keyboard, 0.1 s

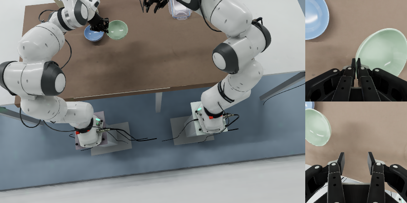R -20 837 785, -34 94 -6, 92 34 17, 44. L -298 969 754, 32 94 9, 93 -33 16, 6. Camera 1137, -1 96 29, 100 1 0

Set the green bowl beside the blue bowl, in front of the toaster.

L> a14 s1 x6
